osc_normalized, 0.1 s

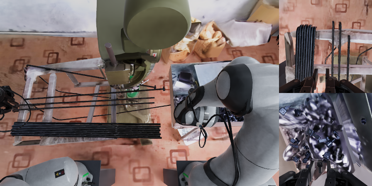R 346 -327 81, 0 -1 -100, -32 -95 1, 28. L 313 570 344, 0 -1 -100, 100 6 0, 19. Camera 55 -19 1130, 38 0 -92, 0 -100 0

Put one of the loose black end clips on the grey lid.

[0.001, 0.000, 0.004, 0.000, 0.000, 0.000, 0.38, 0.000, 0.000, 0.000, 0.000, 0.000, 0.000, 0.58]
